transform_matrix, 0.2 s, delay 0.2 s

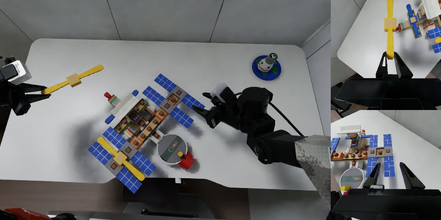R 401 -72 136, 52 69 -51, 80 -60 0, 49. L 374 390 186, 45 -45 -77, -79 -60 -11, 19. Camera 178 23 690, 32 2 -95, 8 -100 0
right matrix: 0.309 0.797 0.518 0.401 0.403 -0.604 0.688 -0.072 0.861 -0.004 -0.508 0.136; gripper: 0.049
left matrix: 0.416 -0.792 0.446 0.374 -0.658 -0.601 -0.453 0.390 0.627 -0.105 -0.772 0.186; gripper: 0.019

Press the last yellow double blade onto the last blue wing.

right matrix: 0.270 0.855 0.443 0.384 0.496 -0.517 0.697 -0.042 0.825 0.032 -0.564 0.143
left matrix: 0.086 -0.974 0.211 0.369 -0.814 -0.191 -0.549 0.266 0.575 -0.124 -0.809 0.189; gripper: 0.000
